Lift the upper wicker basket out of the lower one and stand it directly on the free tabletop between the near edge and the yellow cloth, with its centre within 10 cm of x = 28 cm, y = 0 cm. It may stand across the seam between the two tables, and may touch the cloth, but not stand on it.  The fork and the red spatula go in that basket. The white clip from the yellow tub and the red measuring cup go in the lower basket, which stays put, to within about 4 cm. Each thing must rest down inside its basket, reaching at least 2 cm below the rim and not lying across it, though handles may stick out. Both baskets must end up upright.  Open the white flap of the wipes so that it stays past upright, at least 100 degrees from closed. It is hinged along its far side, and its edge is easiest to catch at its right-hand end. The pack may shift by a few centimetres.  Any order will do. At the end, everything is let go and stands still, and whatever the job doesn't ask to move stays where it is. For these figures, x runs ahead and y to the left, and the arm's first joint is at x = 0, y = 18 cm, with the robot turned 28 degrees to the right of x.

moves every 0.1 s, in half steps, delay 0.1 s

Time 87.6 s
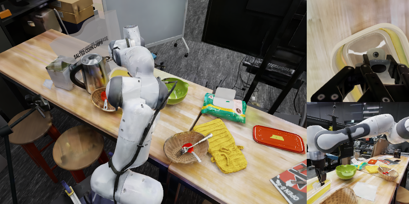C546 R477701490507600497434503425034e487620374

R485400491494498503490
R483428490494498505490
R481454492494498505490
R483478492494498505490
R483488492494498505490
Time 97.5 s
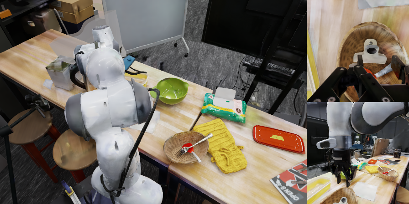C546 R450684447506600497463500407051e473595333

R502502498
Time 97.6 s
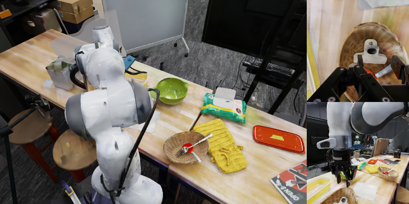C546 R450684447506600497463500407051e473595333

done
